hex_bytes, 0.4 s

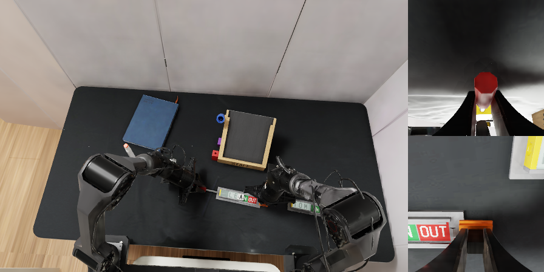R 217 990 205, -2 100 -9, 98 0 -22, 13. L -3 991 251, 61 78 -13, 21 0 98, 14. Camera 1012, 1 91 41, 100 -1 0

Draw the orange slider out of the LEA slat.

8027FC801800800800FFF6D57FE903800800800FFF
